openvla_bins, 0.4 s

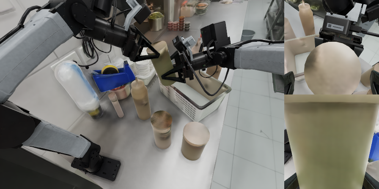R 82 -87 484, -94 22 27, 3 -72 69, 64. L 28 -147 420, 90 18 39, 20 62 -76, 94. Camera 549, -15 -69 -71

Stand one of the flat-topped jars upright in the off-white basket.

128 128 128 128 128 128 60 135 131 132 129 128 128 243
